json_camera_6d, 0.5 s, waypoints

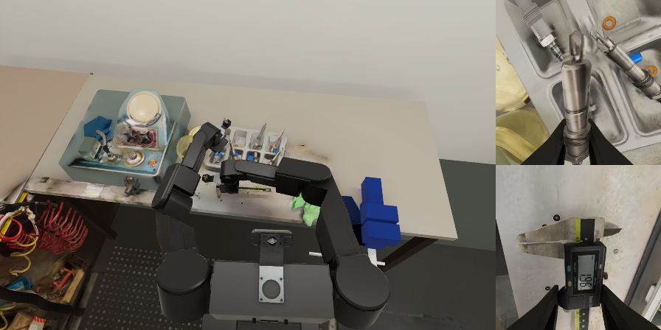R -67 93 1247, 2 42 91, 6 -90 42, 37. L -136 -76 1331, 4 29 95, 81 55 -20, 19. Camera 1175, -1 -52 -85
{"right": {"position": [-0.067, 0.093, 1.247], "rotation": [-0.998, -0.048, 0.044, 0.062, -0.905, 0.421], "gripper": 0.037}, "left": {"position": [-0.136, -0.076, 1.331], "rotation": [0.588, -0.779, 0.218, 0.808, 0.554, -0.202], "gripper": 0.019}}

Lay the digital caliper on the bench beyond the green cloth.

{"right": {"position": [0.007, 0.067, 1.243], "rotation": [-0.998, -0.057, 0.042, 0.069, -0.907, 0.415], "gripper": 0.029}, "left": {"position": [-0.136, -0.076, 1.329], "rotation": [0.588, -0.780, 0.214, 0.808, 0.555, -0.199], "gripper": 0.005}}
